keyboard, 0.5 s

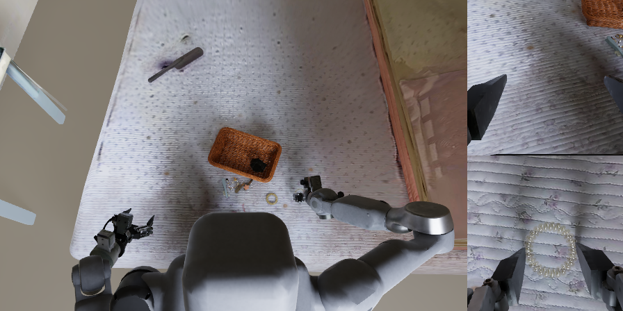R 294 1367 485, -8 91 41, 98 0 20, 51. L -327 1128 330, 22 60 77, 96 -1 -27, 88. Camera 1380, 0 90 44, 100 0 0

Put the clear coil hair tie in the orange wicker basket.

R> a2 r11 x41
